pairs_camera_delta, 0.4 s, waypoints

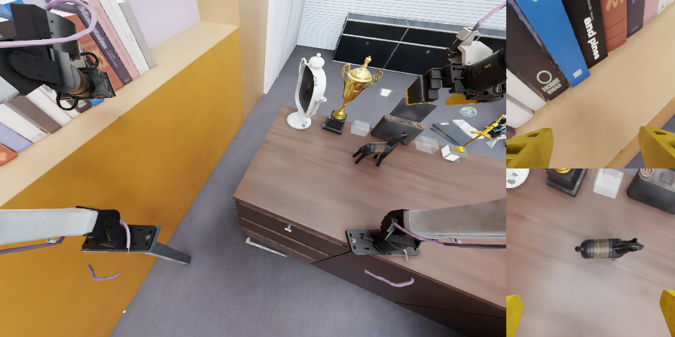R 448 -171 412, 2 9 100, 100 2 -2, 94. L -459 -225 460, -51 -28 81, 85 -29 44, 58. Camera 545, 1 -57 -82

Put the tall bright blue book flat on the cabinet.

L: position x=-20 y=-33 z=+1 rotation rx=+18.1 ry=-16.7 rz=-9.0 grip=-1
